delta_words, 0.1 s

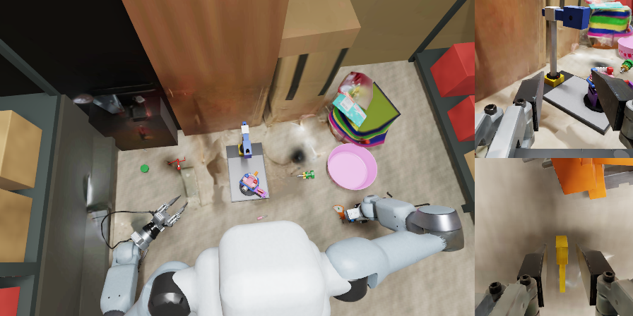R 579 1476 213, 14 99 3, -20 0 98, 26. L -251 1207 239, 67 11 74, 74 0 -67, 43. Camera 1493, -1 94 34, 100 1 0

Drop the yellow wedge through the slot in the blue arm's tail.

R left 1 down 2 tipaway 0 close 1 L right 0 open 1
